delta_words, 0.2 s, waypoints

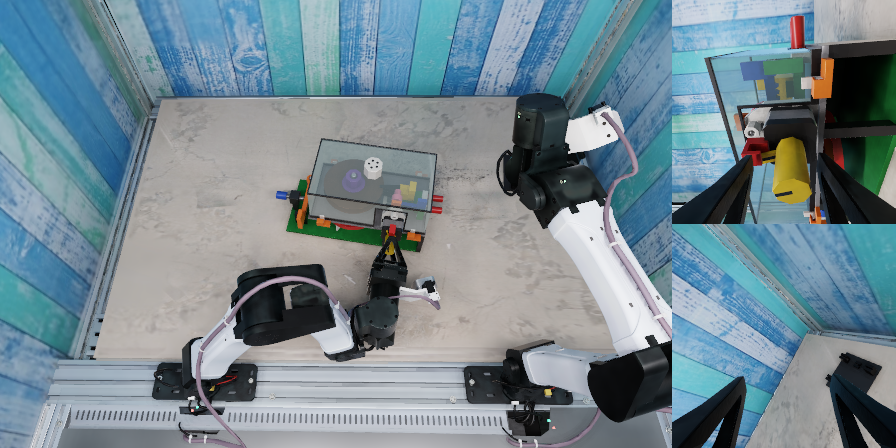R 371 590 535, 58 27 77, 48 65 -59, 60. L 98 834 417, 19 -1 98, -5 100 2, 45. Camera 949, -1 87 49, 100 2 0

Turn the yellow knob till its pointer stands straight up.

L left 2 down 4 away 1 tipleft 1 open 1
